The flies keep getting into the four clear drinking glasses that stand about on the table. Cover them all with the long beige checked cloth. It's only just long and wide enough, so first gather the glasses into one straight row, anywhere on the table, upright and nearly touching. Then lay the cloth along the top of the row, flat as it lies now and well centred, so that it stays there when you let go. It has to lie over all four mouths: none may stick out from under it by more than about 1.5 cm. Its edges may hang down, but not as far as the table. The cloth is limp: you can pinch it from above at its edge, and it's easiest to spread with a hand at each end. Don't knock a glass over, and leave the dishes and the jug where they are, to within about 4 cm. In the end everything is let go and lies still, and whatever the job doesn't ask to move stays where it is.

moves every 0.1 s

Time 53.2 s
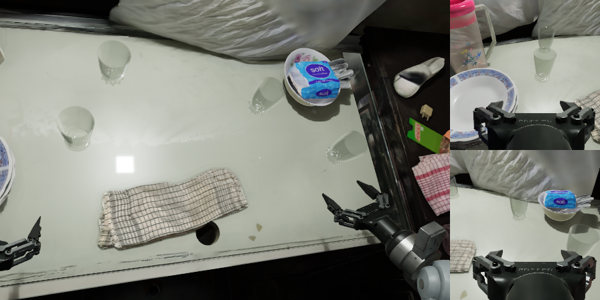C562 R632679307471558577593497537102e641641160 L463682283513560579599500484102e477630137

R508502508498497499500
R517504517496493498500
R526504524495491496500
R528504526495490496500e561483542
R526503525496491497500e556476539
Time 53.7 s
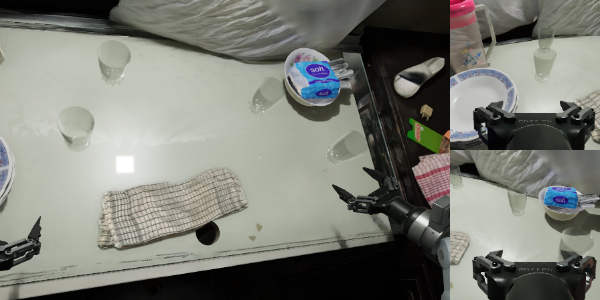C562 R640680315463564567587497550102e663638176 L463682283513560579599500484102e477630137

R527506523495491496500
R527507524494491496500
R526505524495492496500
R525505523495492497500e535467541
R522505520495492498500e532464540
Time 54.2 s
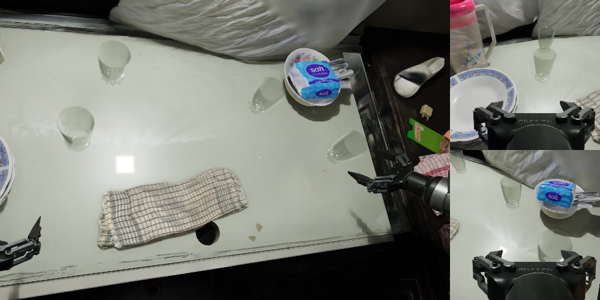C562 R652682326457571555577498563102e683626195 L463682283513560579599500484102e477630137

R521506516495493497500
R516506512496495498500
R511503510498497498500
R509502508498498499500
R507501507498497499500e509482516
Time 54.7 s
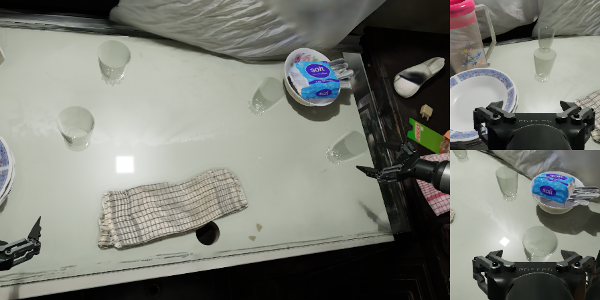C562 R659684332455575548572499569102e690617207 L463682283513560579599500484102e477630137

R508501507499497499500e508481515
R507503505498498499500
R506504503
R505501504499498499500
R504500505
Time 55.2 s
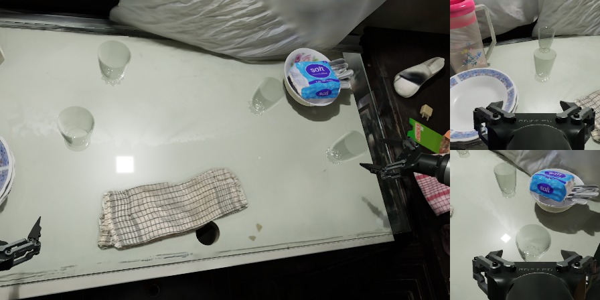C562 R662685334454577544570500572102e693611212 L463682283513560579599500484102e477630137

R504500505499498499500
R503501502e503491507
hold
hold
hold
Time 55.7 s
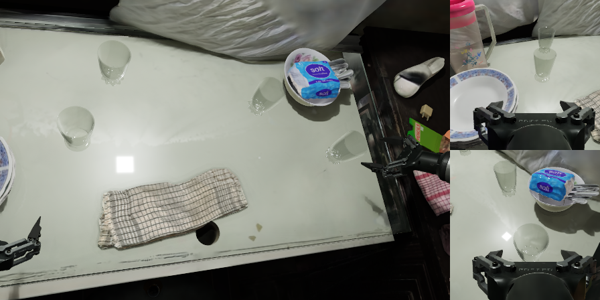C562 R662685335454578543568500573102e694608215 L463682283513560579599500484102e477630137

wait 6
R495507504
R490513507
R489517506
R491515506
R493513505
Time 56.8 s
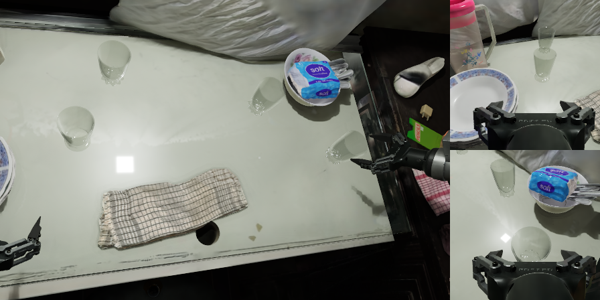C562 R658691338454577543569500573102e695604221 L463682283513560579599500484102e477630137

R495509503
R496508502
R497507502
R497506501
R497506502
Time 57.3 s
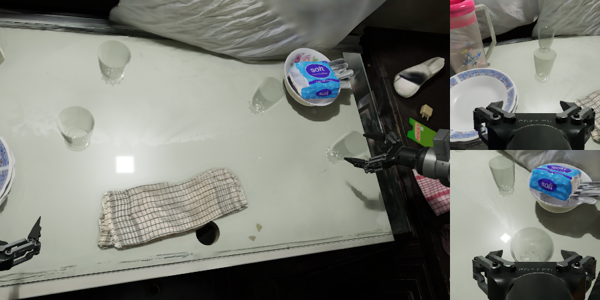C562 R656694340454577543569500573102e696599226 L463682283513560579599500484102e477630137

R497506502
R498506501
R499505500
R500503500500500500460
R501501499500500500460
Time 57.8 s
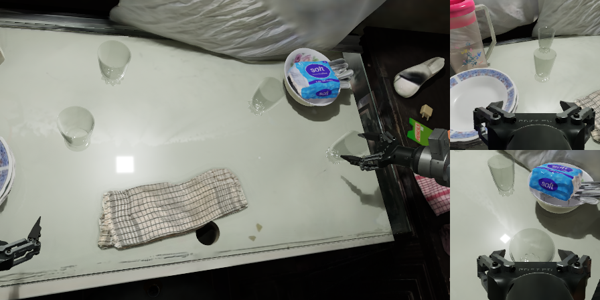C562 R656696341454577543569500573084e696594230 L463682283513560579599500484102e477630137

R500501499499500500460
R499500500500500500460
R500500499500500499460e500501499
R499500499500500501460
R498500500500500501460
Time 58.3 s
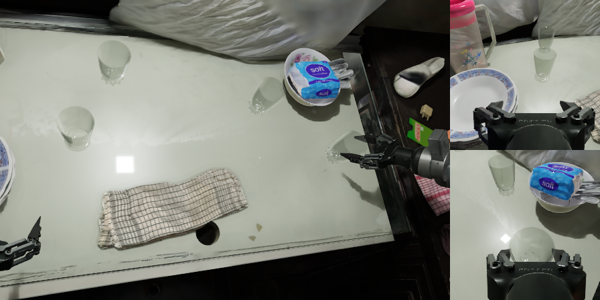C562 R655696341454577543569500573074e696593230 L463682283513560579599500484102e477630137

hold
hold
hold
hold
hold
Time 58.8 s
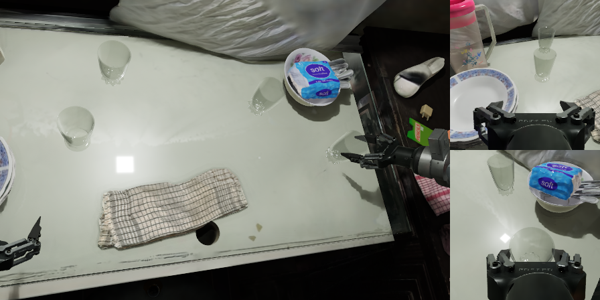C562 R656696341454577543569500573074e696594230 L463682283513560579599500484102e477630137

hold
R492488499
R484475499
R469475502
R461484503502498501490
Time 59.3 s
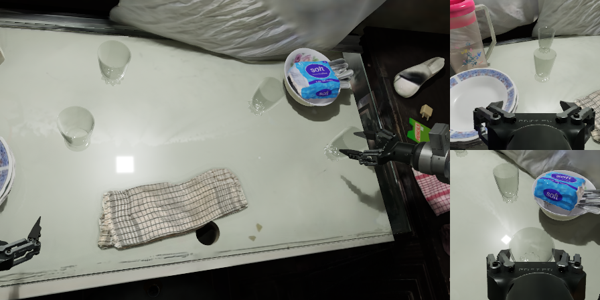C562 R651690341455578543569500572074e696599225 L463682283513560579599500484102e477630137

R459493498
R475496498
R475497497500498500490
R470499499
R460498496500497501490
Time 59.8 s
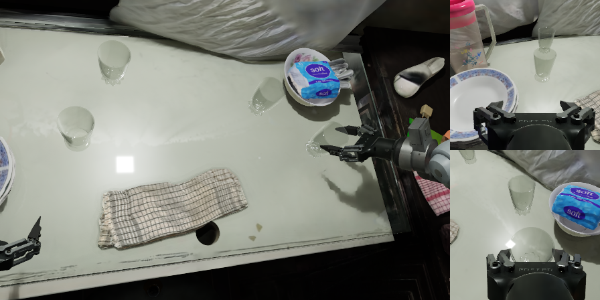C562 R633688341453577543568500573074e695591233 L463682283513560579599500484102e477630137

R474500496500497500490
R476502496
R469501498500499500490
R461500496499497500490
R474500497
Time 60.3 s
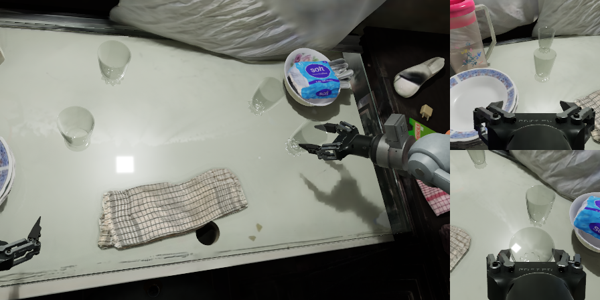C562 R619689340453578542567500575074e693581244 L463682283513560579599500484102e477630137

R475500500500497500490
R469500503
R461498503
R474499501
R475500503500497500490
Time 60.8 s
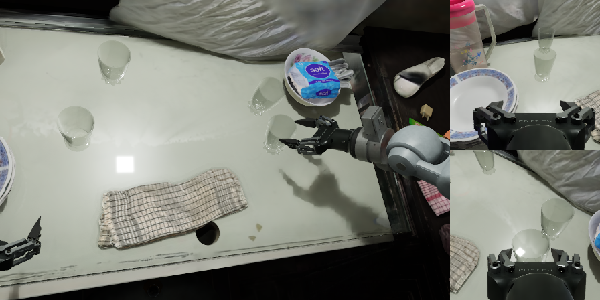C562 R604688342451577540564501576062e688575258 L463682283513560579599500484102e477630137

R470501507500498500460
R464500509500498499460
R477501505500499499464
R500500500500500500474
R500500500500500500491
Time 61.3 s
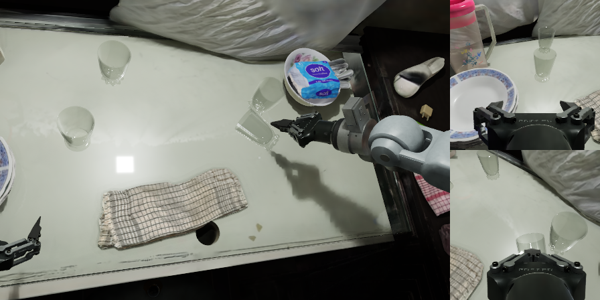C562 R595688345451578540563500577000e682572267 L463682283513560579599500484102e477631137

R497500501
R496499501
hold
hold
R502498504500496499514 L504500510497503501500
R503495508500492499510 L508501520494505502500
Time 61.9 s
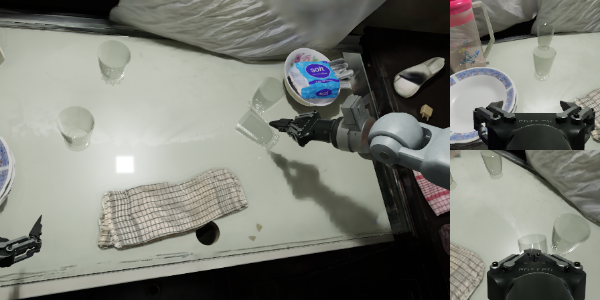C562 R594688345450578537560500580006e681572269 L464683286514563576598500482102e470630141

R506491516500488498524 L512498530493508503500
R507490519500487497517 L514499533491509504500e383447547
R508492519501490497512 L510503523492508504500e403444546
R507493517500490498520 L511505521491508504500
R507493517500487498518 L510503528490508504500
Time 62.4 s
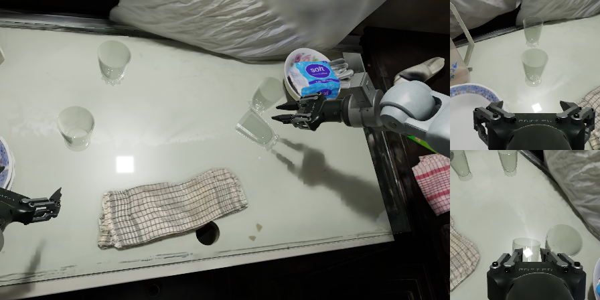C562 R596684351445580524540500592035e676568275 L471682300520574564595501468102e429613166

R507495517501490498512 L507501526493508504500
R507497517500490498520 L506502525493508504500
R506498516499487497517 L508503529491508504500e469456579
R507497518500490497512 L505500528493507505500
R507499517500490498520 L505501527493506504500
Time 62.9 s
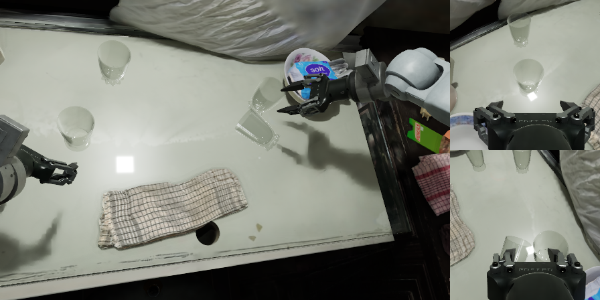C562 R598682358444582514523499597059e669566282 L476682312523583551590502456102e413594200

R507501515500489498518 L506502525492506503500
R507500516501490498512 L504500524492506504500
R504500511500494499500 L497500516496503504500
R505502511500494498517 L500501514497503502500
R504502511500492498517 L504502512496503501500e510467534
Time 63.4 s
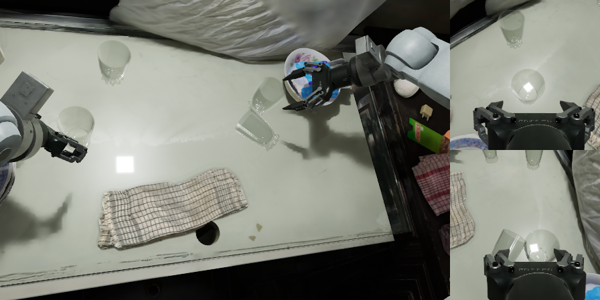C562 R600683363444583504506500600080e662569290 L480683321524589539585500448102e414579224

R504501512500492498512 L502499514497503501500e512464534
R505502511500494499500 L498501509497502502500
R504502509500495499500 L499501507
R504502507500496499510 L501500504
R503501506500496499510 L500500502e509479511
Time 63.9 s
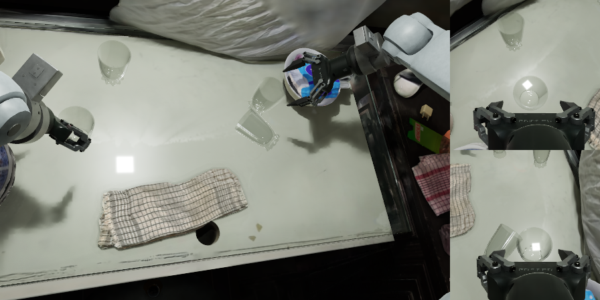C562 R602683367446584497495500600094e656572295 L481683326523591535584500445102e418569235

R503501506500495499508 Le512474513
R503502507500495499500 L497500500
R503502506500497499500
R502501503 Le506489506
Le507487507
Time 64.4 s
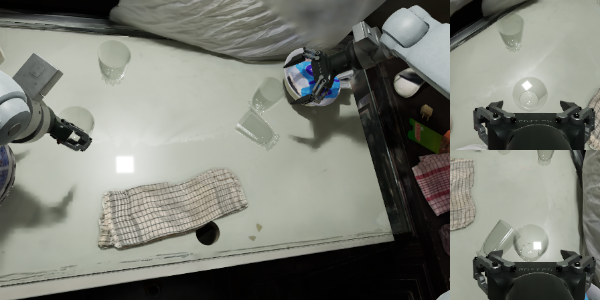C562 R603684370447584494489500599102e653575298 L481683326524590535584499445102e421561238

hold
hold
hold
hold
hold
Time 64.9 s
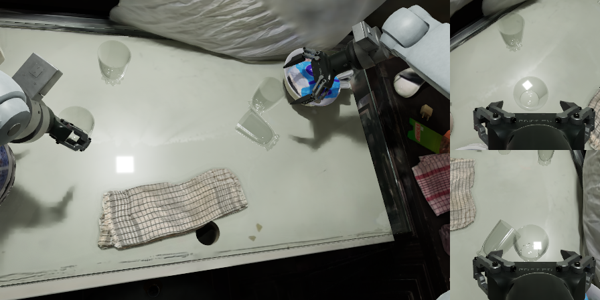C562 R603684370447585494489500599102e653575298 L481683326523591535584500445102e422560239

hold
hold
hold
R495507499 L502508503
R490514498 L504516506
R488518497 L504519507e512495527
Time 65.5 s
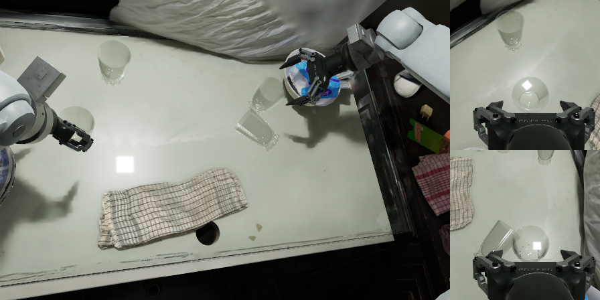C562 R600687370447585494489500599102e652576299 L482687327524590535584499445102e424560243

R489517497 L504516508e513494525
R491514498 L501515505
R494510499 L500512503
R496507499 L502507504
R496506500 L502506504
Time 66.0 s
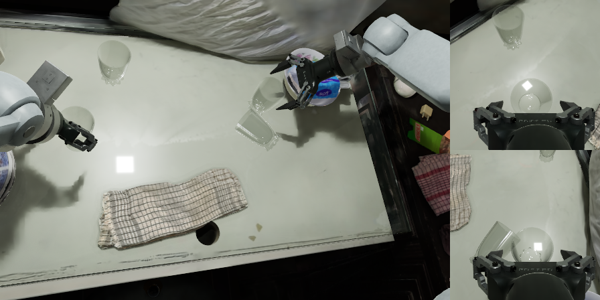C562 R597692369447585494489500599102e650579300 L483693330523591535584499445102e428559251

R496507500 L502506504e506498510
R496507499 L501505504e506497510
R497506500 L500506502
R496505500 L500507500
R497505500 L501505501
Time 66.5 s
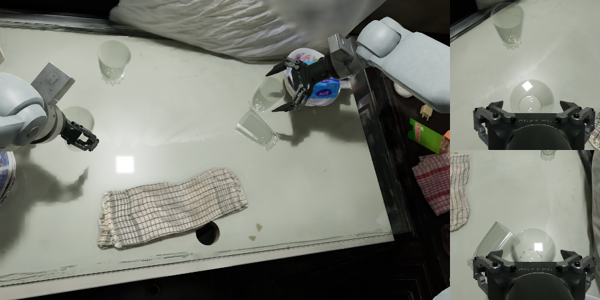C562 R595695368447585493488501599102e649580301 L484696331523591535584500445102e430559254

R498503500500500500460 L501502502500501500460
R500501501500500500460 L501500502500501500460
R500500501500500500460 L501500501500500500460
R500500500500500500460 L501500500500500500460
R499500500500500500460 L501500500500500501460
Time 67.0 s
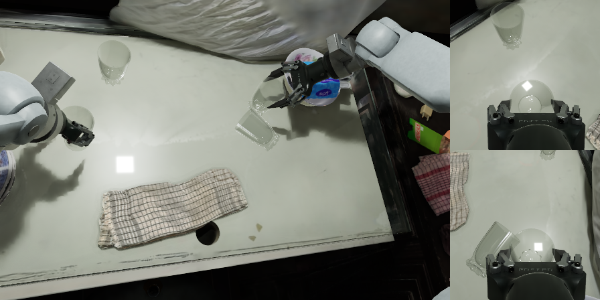C562 R595696369447585493488500599075e648581301 L484696331523591535584500445073e430560255

R500500500500500500460 L501500500500500501460
L501500499500500500460
hold
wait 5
R493489504 L499489507
R487477507 L498478513
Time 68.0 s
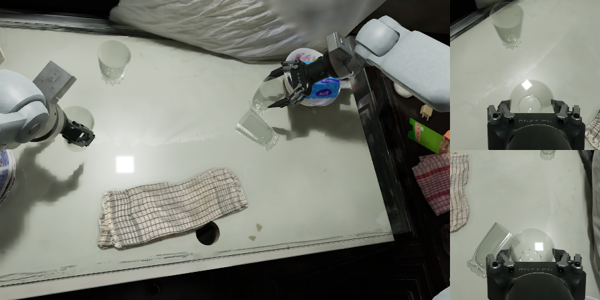C562 R594694369448585493489501599075e647580302 L484694331523591534584499445073e431559256

R476477515501502500490 L497479527501505500490
R469486520501504501490 L496487535501509500490
R468492520501505501490 L492492537501509501490
R469496518501505500490 L491495538501510501490
R467498517500505500490 L493497539502510500490
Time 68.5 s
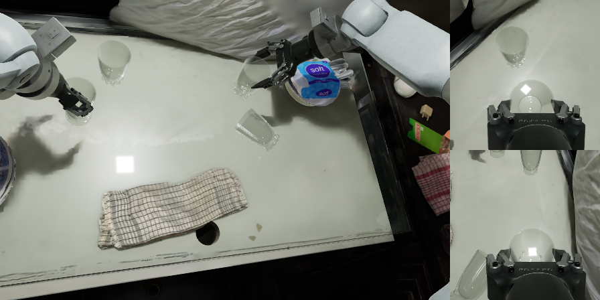C562 R582689377447585497496500600075e641579305 L484689344529591530574499433073e436557262

R465499515500505500490 L491498541502510500490
R464499511501505500490 L492499539501510501490
R463498506501506501490 L492498539502509501490
R462498501500505501490 L493498538502509500490
R462498497500504500490 L493500532501505500490
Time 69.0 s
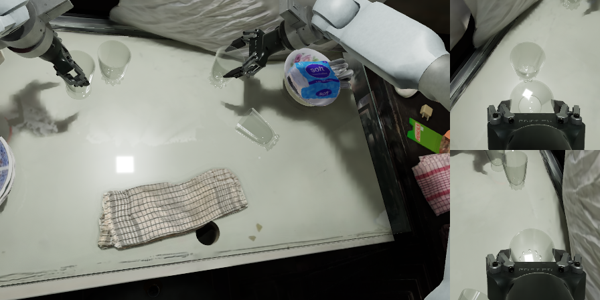C562 R562689382448585503507500600075e632580308 L481691362534591524560499420073e446563275

R461498496500504500490 L494500528
R461498493500504501490e494502502 L496501525
R462498494500505501490e495504502 L498503523
R461498492500505501490 L498503522
R461499492500504501490 L498503520
